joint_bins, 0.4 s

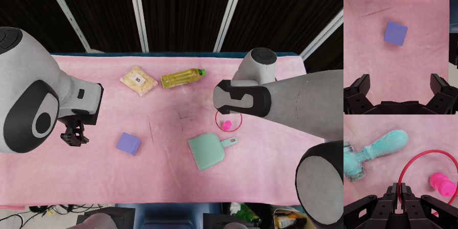R joints -7 18 8 -133 -4 151 50, 522 -232 69, 0 1 -100, -100 0 0, 5. L joints -1 -40 -1 -154 -1 112 44, 324 240 302, -4 -1 -100, -100 0 4, 85. Camera 159 -7 846, 36 2 -93, 6 -100 0

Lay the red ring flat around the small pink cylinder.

130 139 126 129 126 137 130 0 128 128 128 128 128 128 128 255
